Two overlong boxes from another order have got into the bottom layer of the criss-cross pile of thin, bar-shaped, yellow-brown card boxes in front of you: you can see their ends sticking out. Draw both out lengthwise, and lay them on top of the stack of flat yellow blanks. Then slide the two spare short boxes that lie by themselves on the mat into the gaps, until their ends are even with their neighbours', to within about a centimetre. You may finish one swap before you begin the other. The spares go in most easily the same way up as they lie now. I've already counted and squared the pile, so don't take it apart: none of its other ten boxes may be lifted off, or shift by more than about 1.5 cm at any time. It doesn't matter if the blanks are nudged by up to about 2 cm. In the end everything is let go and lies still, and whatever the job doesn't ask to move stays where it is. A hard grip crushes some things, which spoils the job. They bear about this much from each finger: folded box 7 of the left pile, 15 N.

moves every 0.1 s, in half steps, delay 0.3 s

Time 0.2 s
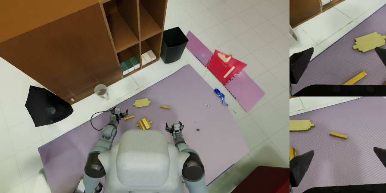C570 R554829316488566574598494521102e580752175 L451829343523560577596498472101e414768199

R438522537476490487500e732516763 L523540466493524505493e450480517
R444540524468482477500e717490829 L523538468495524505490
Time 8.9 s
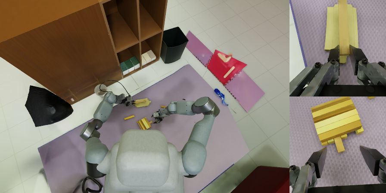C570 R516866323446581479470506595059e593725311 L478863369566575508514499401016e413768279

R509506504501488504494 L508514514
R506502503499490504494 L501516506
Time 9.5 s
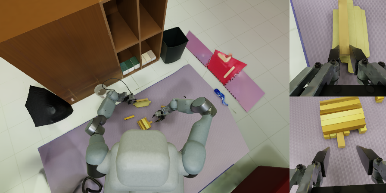C570 R518867324445578470455503589047e591728311 L481868372566575507513499401016e420767285

R504502503502492502500e502516492 L500516500
R502500502500494502500e506514491 L500510502
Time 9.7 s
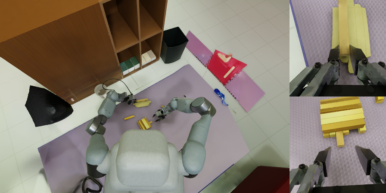C570 R519867323445577468453503588043e590728311 L481869372566575507513499401016e421767286

R495498503 L500506500
R497500504
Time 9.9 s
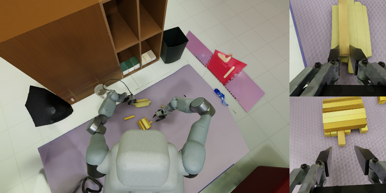C570 R520867323446577466449502586041e590730311 L481871372566575507513499401016e422767286

hold
hold
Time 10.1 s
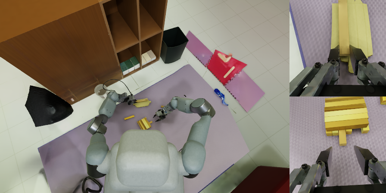C570 R519867323446576466449502586041e590731310 L481871372566575507513498401016e423767287

hold
hold
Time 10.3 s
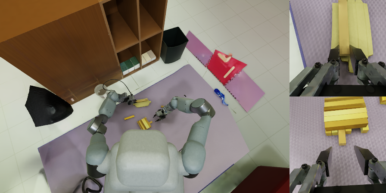C570 R519867324445576466449502586041e590731310 L481872372566575507513499401016e423767287

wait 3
L500500502500500500514
L500500502500500500510
L500500500500500500507
hold
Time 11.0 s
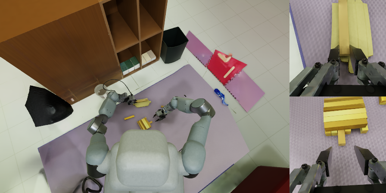C570 R519867324445576466449502586041e590731310 L481872372566575507513499401019e423767287

hold
hold
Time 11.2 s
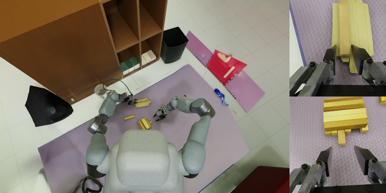C570 R519867324445576466449502586041e590731310 L481872372566575507513499401026e423767287

L491478496
L478454496
L485454485503510507505
L501464472506518513505
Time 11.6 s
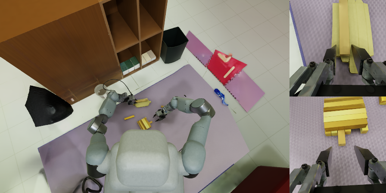C570 R519867323445576466449502586041e590731310 L480871372565575507513498401026e421767286

L523480458505526517510
L526492450506530520508
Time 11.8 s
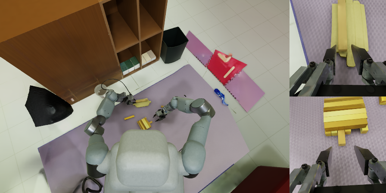C570 R519867323445576466449502586041e590731310 L476866371563577506511499401028e416767283

L528494450506530520511
L524496448506530522508
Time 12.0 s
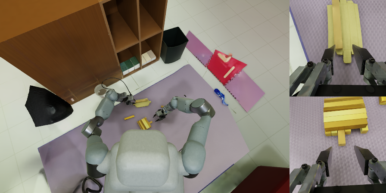C570 R519867323445576466449502586041e590731310 L478864367559581502502501400033e413767281

L524496450506530522511
L526494448504530521508
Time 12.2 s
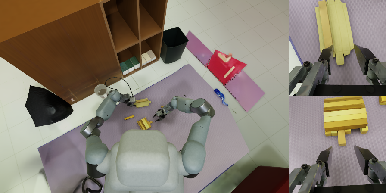C570 R519867323445576466449502586041e590731310 L481864362552585498491503400039e412766281

L524494450506530522512
L525494454506530522508
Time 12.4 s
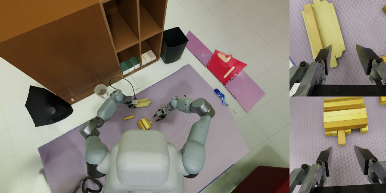C570 R519867323445576466449502586041e590731310 L483864356544590495481504402046e411766281

L524494450506530522511
L526494452506530520508
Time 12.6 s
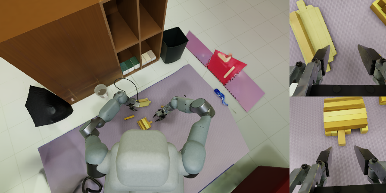C570 R519867323445576466449502586041e590731310 L485864351536593492470504405052e411765281

L528494450504530519512
L526494452506530522508
